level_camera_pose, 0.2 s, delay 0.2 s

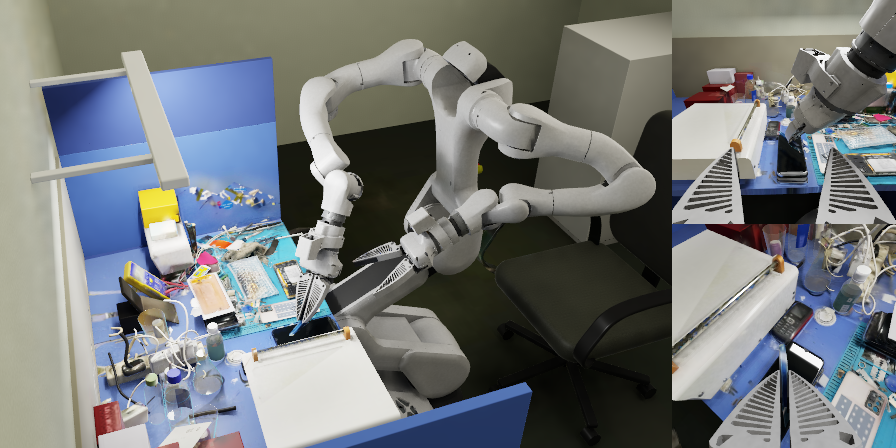R -79 1161 1296, -29 83 -47, -82 4 57, 8. L 76 1066 1329, -86 39 -32, -34 1 94, 119. Camera 1228, 0 56 83, 100 0 0
R480790574471583453418504557008 L519767582414539468466501594119

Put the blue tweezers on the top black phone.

R482790573473584452418505557000
